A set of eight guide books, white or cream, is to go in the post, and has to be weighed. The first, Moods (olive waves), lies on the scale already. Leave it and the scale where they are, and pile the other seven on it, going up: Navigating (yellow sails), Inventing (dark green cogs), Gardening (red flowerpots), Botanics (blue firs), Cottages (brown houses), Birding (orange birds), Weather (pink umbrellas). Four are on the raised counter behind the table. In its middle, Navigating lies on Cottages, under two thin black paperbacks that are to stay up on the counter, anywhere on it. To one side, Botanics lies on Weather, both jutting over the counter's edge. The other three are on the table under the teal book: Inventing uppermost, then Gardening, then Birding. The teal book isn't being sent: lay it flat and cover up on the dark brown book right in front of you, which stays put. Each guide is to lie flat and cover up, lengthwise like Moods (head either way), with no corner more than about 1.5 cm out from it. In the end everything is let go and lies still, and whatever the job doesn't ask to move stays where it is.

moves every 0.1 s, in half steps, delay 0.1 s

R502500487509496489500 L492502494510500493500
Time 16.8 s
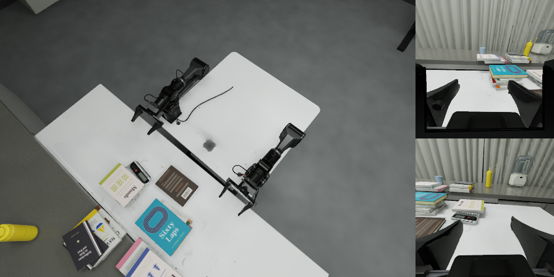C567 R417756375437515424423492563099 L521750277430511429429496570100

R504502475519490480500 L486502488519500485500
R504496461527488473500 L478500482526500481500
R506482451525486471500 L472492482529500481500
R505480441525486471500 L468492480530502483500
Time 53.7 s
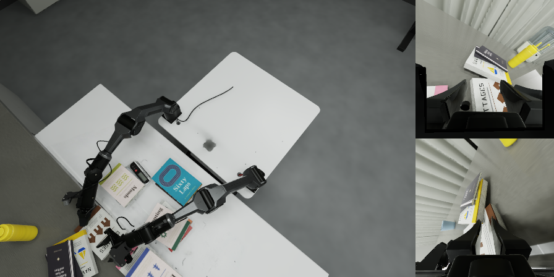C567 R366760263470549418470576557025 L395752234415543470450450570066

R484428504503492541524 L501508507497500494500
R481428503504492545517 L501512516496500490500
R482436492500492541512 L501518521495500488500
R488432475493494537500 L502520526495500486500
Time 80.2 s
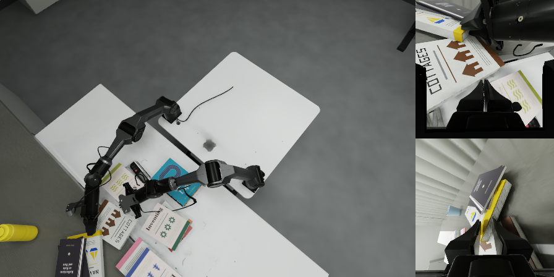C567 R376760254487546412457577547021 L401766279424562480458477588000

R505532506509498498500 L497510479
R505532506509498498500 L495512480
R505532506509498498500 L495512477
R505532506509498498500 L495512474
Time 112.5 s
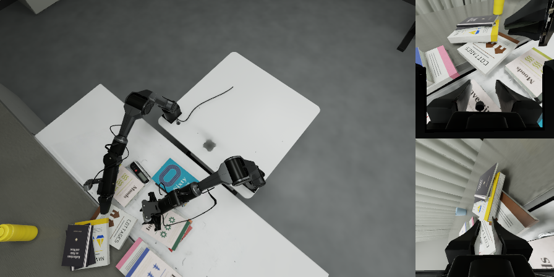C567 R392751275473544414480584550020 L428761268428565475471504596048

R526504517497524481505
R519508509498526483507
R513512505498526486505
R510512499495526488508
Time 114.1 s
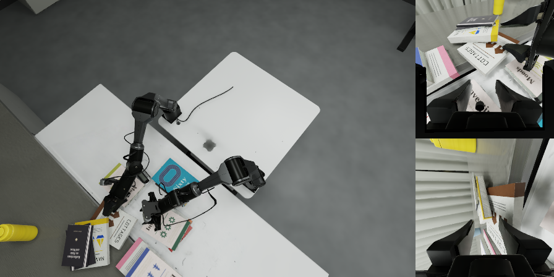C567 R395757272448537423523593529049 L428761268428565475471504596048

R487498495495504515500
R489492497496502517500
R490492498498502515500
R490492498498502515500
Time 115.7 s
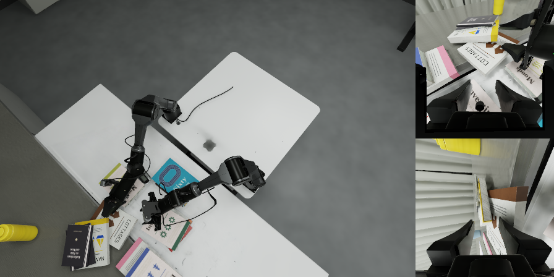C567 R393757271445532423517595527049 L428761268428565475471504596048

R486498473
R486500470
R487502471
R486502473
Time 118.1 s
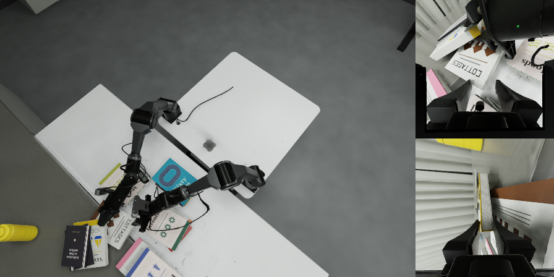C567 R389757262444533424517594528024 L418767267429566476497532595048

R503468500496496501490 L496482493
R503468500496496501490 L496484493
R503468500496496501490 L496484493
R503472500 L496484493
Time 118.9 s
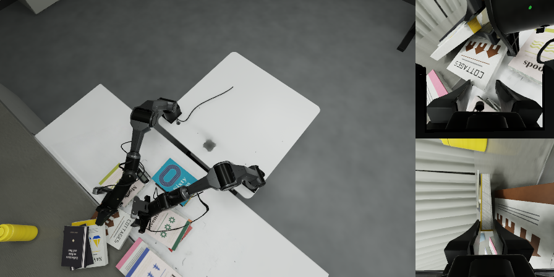C567 R389753263444531423517595526022 L417766266428565475496532595048

R506498497 L500496500
R503498497 L500496500
L500496500
hold
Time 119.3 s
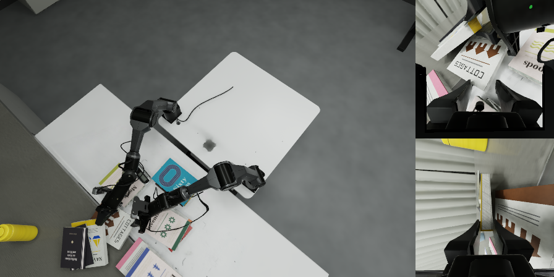C567 R388753263444531423517595527022 L417766266428565475496532595048

hold
hold
hold
hold
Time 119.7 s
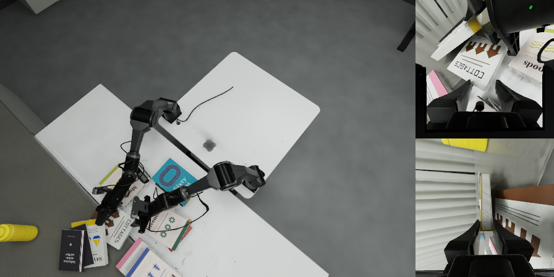C567 R388753263444531423517595527022 L417766266428565475496532595048

hold
hold
hold
hold
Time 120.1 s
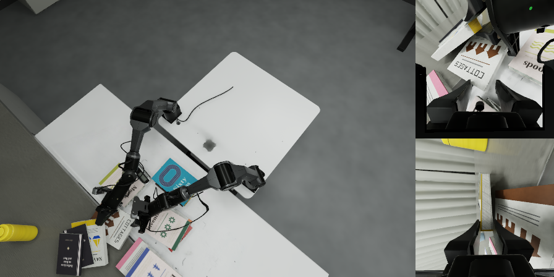C567 R388753263444531423517595527022 L417766266428565475496532595048

hold
hold
hold
hold
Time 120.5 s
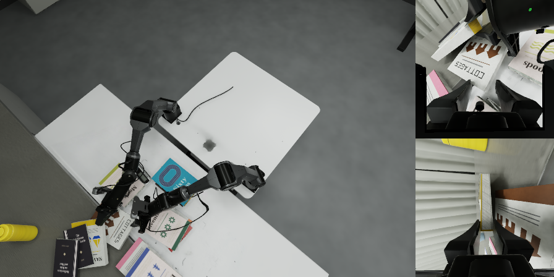C567 R389753263444531423517595527022 L417766266428565475496532595048

hold
hold
hold
hold
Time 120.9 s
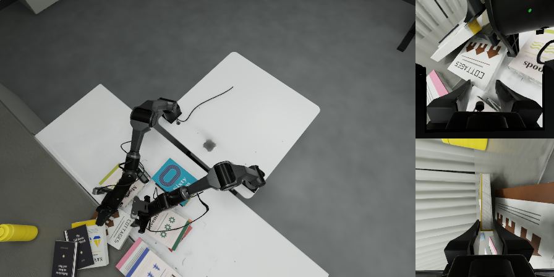C567 R389753262445531423517595527022 L417766266428565475496532595048

hold
L495500491
R497500500 L487500482
L483500475
L483512472
L486520473502502493500
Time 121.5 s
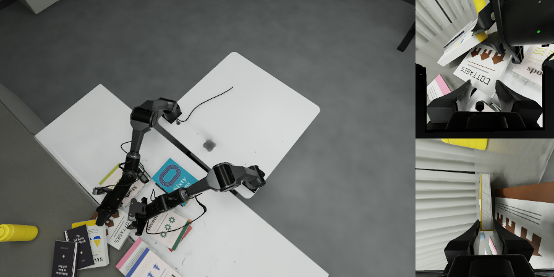C567 R389753262445531423517595527022 L414762262426562475495533594048

L485520475502502493500
L485518475503500494500
L485518475503500494500
L485516475503500494500
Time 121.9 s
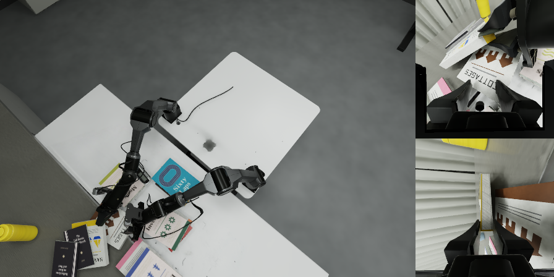C567 R389753262445531423517595527022 L411762258426562475495533594048

L485516475503500494500
L492518486503500494500
L499518496
L503518503
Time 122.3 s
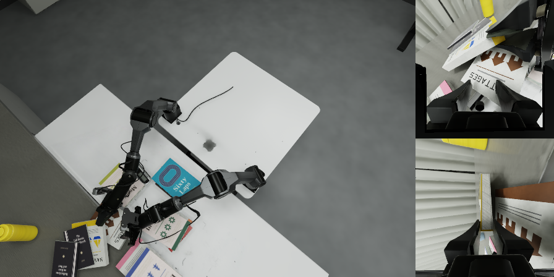C567 R389753262445531423517595527022 L409762254426563475495532594048

L503516503
R497498508499498501490 L520508519513494502500
R497500514494496503490 L540498537525484510500
R498502521494494503490 L552488550533478516500
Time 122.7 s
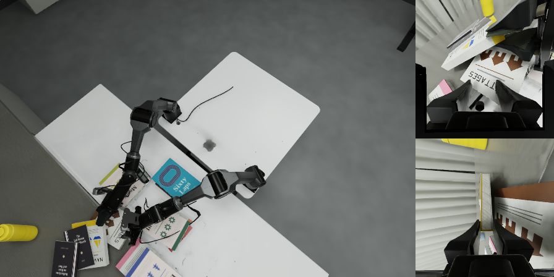C567 R389754262445531422516595526022 L412763256427564475492528596048

R500500524493492504490 L553472555536474521500
R500500527491492502490 L549464559534474525500
R502500528491492502490 L550466557536474527500
R502498528490492501490 L535480538536474527500
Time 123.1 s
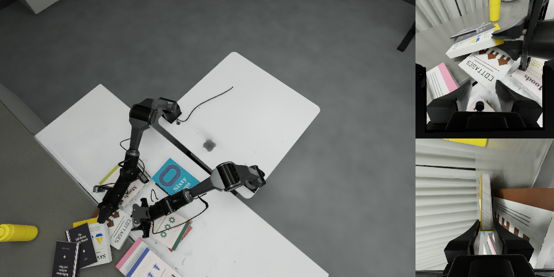C567 R390755266450528418514596524022 L421757264423559475475508596048

R502498528490492501490 L522492521534474525500
R499496528490492501490 L510502507536474524500
R499496528490492501490 L507508505536474524500
R499496528487492501490 L507508505536476524500
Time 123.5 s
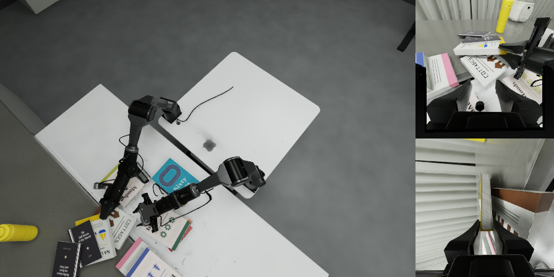C567 R391755269456527414513596524022 L423755266420553473460486591048

R499496528487492501490 L508508506536476524500
R500494530486492499490 L508508506536478524500
R502492528486492499490 L508510506537480526500
R502492528486492499490 L507510505536484527500
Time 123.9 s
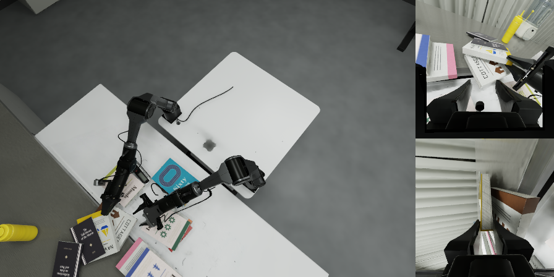C567 R391756273461526411512597523022 L425755266418548470450462578048

R500492527485492498490 L505508506536484527500
R502490528485490498490 L505506506534486525500
R503490527486490499490 L508506503534484525500
R504490528487490498490 L508506503537486526500
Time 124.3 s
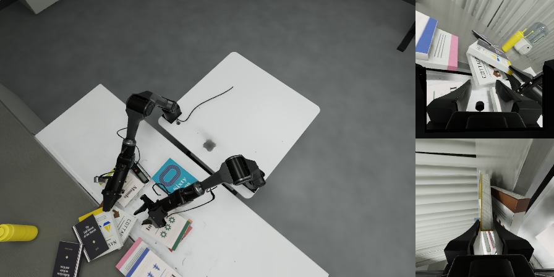C567 R392756277467524409511597521022 L426755266414542470449440562048

R504490528487490498490 L508508503536486524500
R504490528487488495490 L506506503537488526500
R504490528487488495490 L506506503534488525500
R506492527487488495490 L496504501537490526500
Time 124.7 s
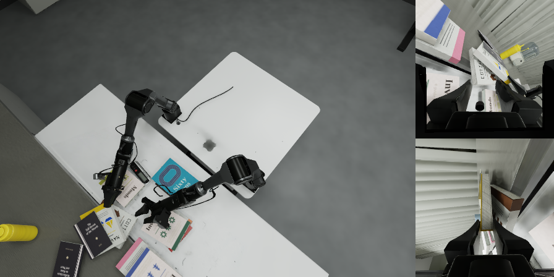C567 R393756281473523406510597521022 L427755266412536470454422542048

R507492526489488494490 L487502501537494526500
R506492519489492494490 L476502500540494526500
R504492513490496495490 L467506503539496524500
R501494507490500495490 L460508501539498524500
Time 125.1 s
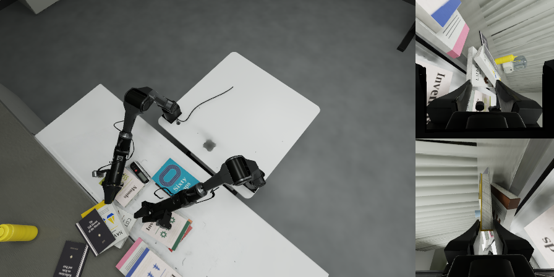C567 R393755284479522405508597521022 L425753266409530471464409520048

R500494506490502493490 L457504501540498526500
R500496506490502493490 L470504503526500517500
R498496504490502493490 L473504503522500515500
R498494504490502495490 L474502502521500516500
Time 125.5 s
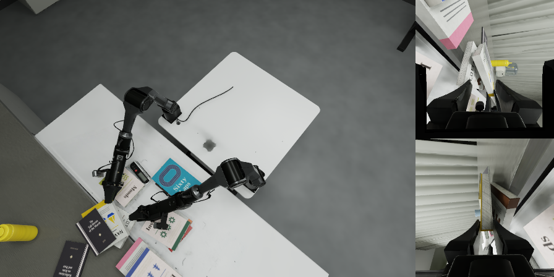C567 R394756284479522405509598520022 L420753265407525473473404501048

R497492503492502497490 L474502502522500518500
R497492500493502495490 L480504502515502513500
R497492497494502497490 L481504503512502510500
R497492497 L479502503514500512500
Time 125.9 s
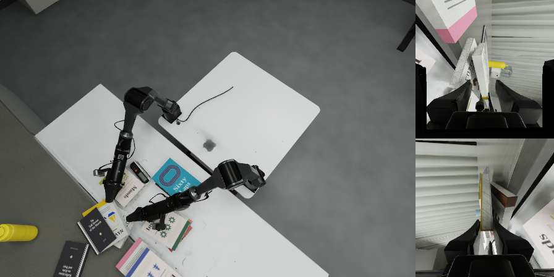C567 R394756285479520404510598518022 L418752265406522474481402490048

R497492497 L477500502518500513500
R500492497 L477500502519500515500
R500492497 L484502504512500510500
R500492497 L488502505505502506500
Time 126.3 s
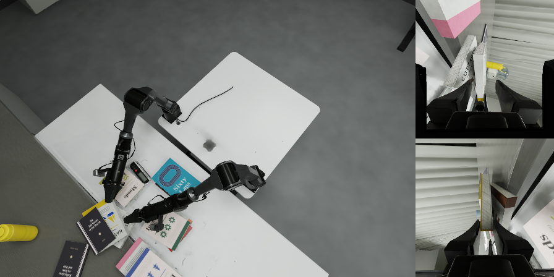C567 R393756285478520404512598518022 L415752264405519474486403480047

R500492497 L493502507
R500492497 L494502505
R499494499 L494504505
R499494499 L494504505
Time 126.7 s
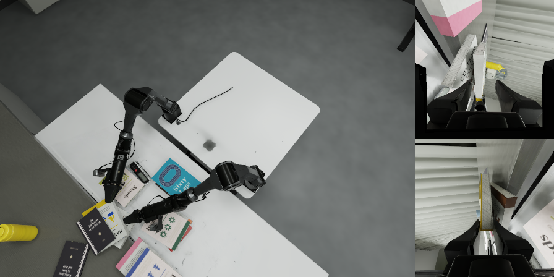C567 R393756285478520404512598518022 L415752264405518474487403479047

R499494499 L494504505
R500496497 L497500506
R500496500 L498500504
L498498504
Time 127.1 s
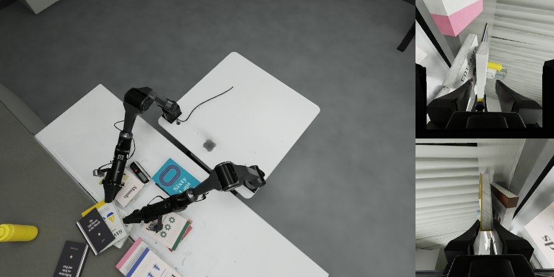C567 R393755284478519404511598517022 L414752264405517474488403479047

hold
hold
hold
hold
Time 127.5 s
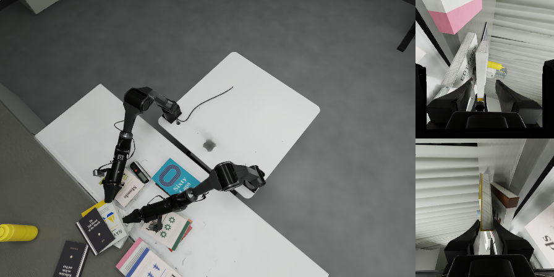C567 R393755284478519404511598517022 L414752265405517475488403479047

hold
L489504494
L477506486497500503500
L470510482
L471514480497498503500
L474510481
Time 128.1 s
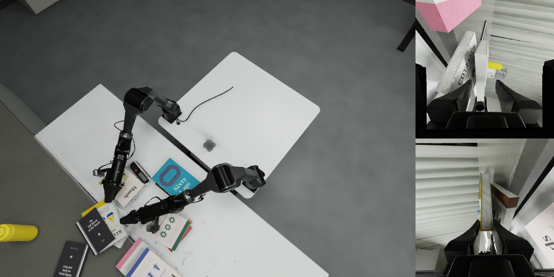C567 R393755284478519404511598517022 L409754263405516475489403481047

L477506481498498504500
L481500482
L485500484
L489498483498498504500
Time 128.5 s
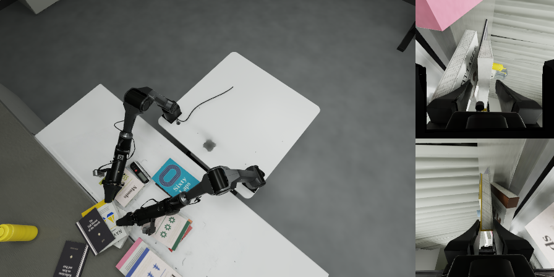C567 R393755284478519404511598517022 L405756262404515475490402481047

L489496483
L489498483
L494496484
L498498489
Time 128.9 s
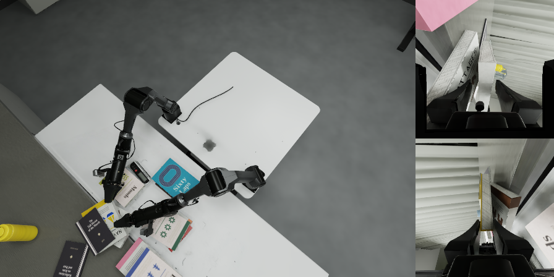C567 R393755284478519404511598516022 L403757260404513475491402482047

L502498490
R500504500 L503498492500498500475
R500504500 L503498492500498500475
R500504500 L503498492500498500464
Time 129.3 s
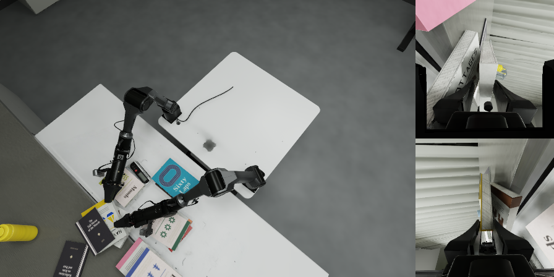C567 R393755284478519404511598516022 L403756260404513475492402482025

L503500492500498500476
L503502492500498500479
L503502492500498500479
L505502493500498500479
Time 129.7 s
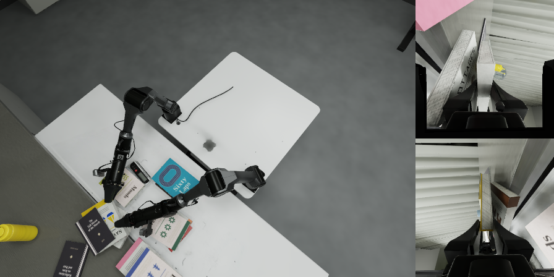C567 R393755284478519404511598517022 L403756260404513475492402482022

L503502494
L503502494
L503502494
L503502494
L503502494
L503502494
L502500496
L502500496
L502500496
L502500496
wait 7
R499506499501500499514 L499492496
R499510499504500499512 L497486497498500504490
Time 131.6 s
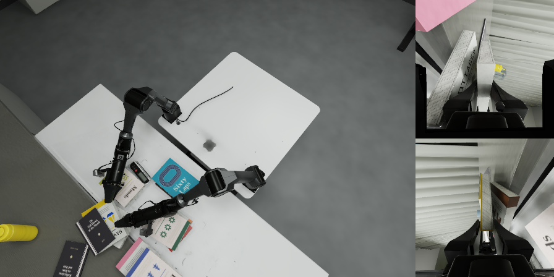C567 R393755284478519404511598517022 L403756260404512475492402482022

R499510499503500500525 L497488497
R497514500506500503515 L494480505
R496518501508502503508 L491478517497504506490
R496526504510502502500 L489476524498506504490
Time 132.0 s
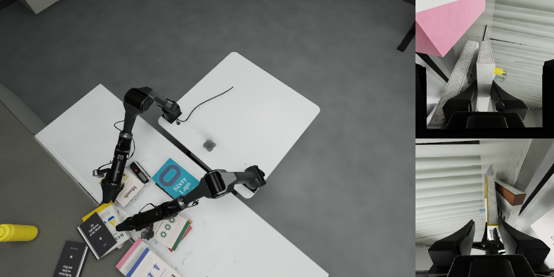C567 R394753284479516403512598513047 L404758256405513472492402482022

R496526504510502502500 L489476524498506504490
R496526504510502502500 L489476524498506504490
R499520523510502502500 L491478522498506504490
R502516544510502502500 L489478521498506504490
R507512561510502502500 L491480519498506504490
R508510568508502500500 L492482515500504506490
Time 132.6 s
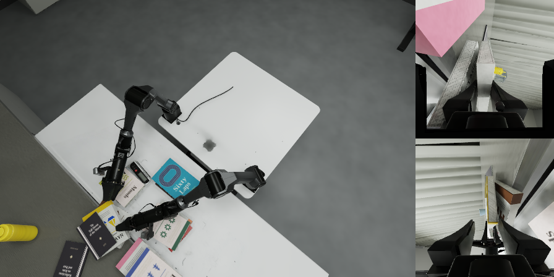C567 R394751288478516404512598514047 L404758257405514472491402483022

R509502549515498513500 L494484514500502506490
R510494529522496526500 L495484513501502504490
R509488516525494536494 L500484506500498506490
R507488513529496541494 L503484494498494504490
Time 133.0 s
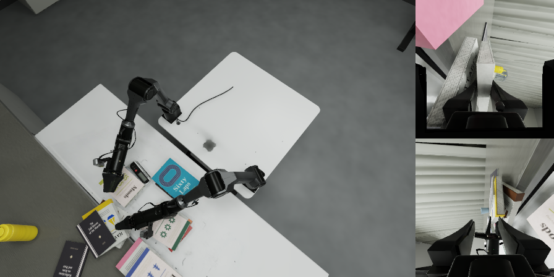C567 R396743294479516404500599516045 L403758258405514473491402483022

R501494504531498542493 L506484492497492503490
R496500498531502542500 L508484488497490503490
R492518480532506541493 L511484485497488503490
R487530466532510541494 L512484481497488503490
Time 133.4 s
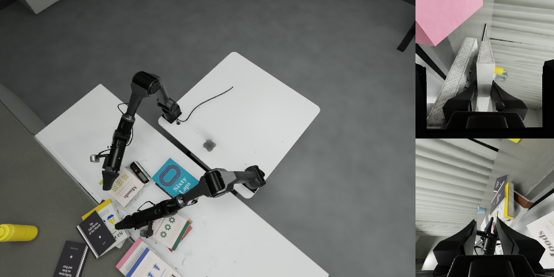C567 R397736294476519405475594525037 L403758258406514470490402484022

R483540455535512538491 L514486479496488501490
R479550451537512537494 L515484478494486503490
R480558448541510533491 L515486478493486501490
R481558447544508533494 L515486475494486500490
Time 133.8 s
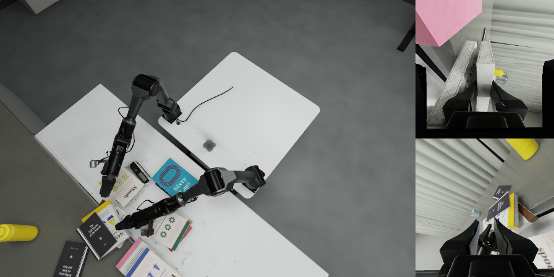C567 R395734286467523408456582536026 L404758257407514465490402485022

R483556443545502532490 L515488475494488500490
R487554441547498533493 L515488475494488500490
R488552440547490530490 L514488479494490500490
R488550440547486530493 L511490485496494501490
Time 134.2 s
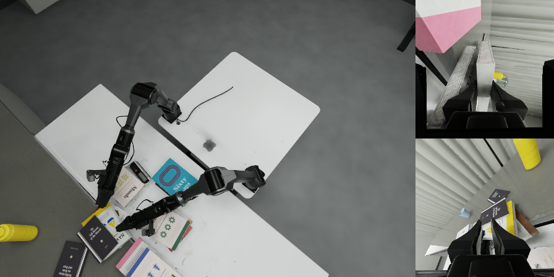C567 R393735276462532413443566549014 L405758255409515460490401486022

R491548443543478526493 L509490486
R496546449539474521500 L509490489
R502544460532474517500 L509488489
R500548476524482511496 L506490489
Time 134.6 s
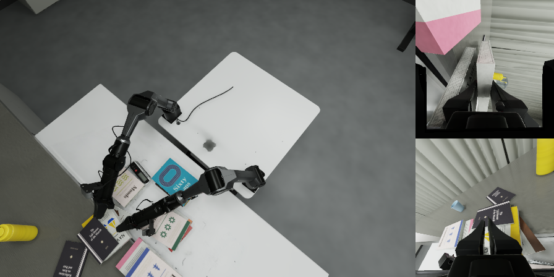C567 R392737266468541414429550550004 L406757255410515460490401486022

R498552489520488506500 L506490489
R497552494515492502500 L503492492
R497548497514492501500 L503492494
R499544499513492502500 L500492497
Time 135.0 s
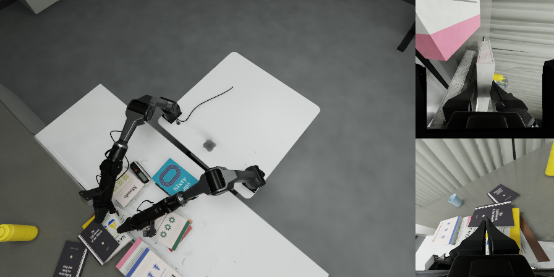C567 R392741263471544415425545548000 L406757253410515459490401487022

R499542499511492500500 L499492501
R501542499511494500500 L499492501
R501538501511494500500 L499492501
R503532503510496499500 L499494501
